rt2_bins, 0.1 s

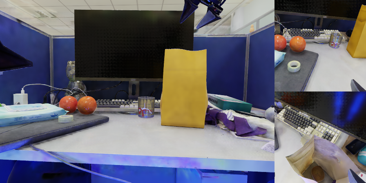R 488 -214 375, 68 43 -59, 52 -85 -2, 88. L 232 228 185, 93 -37 -5, -36 -92 16, 89. Camera -56 -20 158, 100 0 -6, 0 -100 1

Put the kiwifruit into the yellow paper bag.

0 128 128 128 128 128 128 1 128 128 128 128 128 128 0
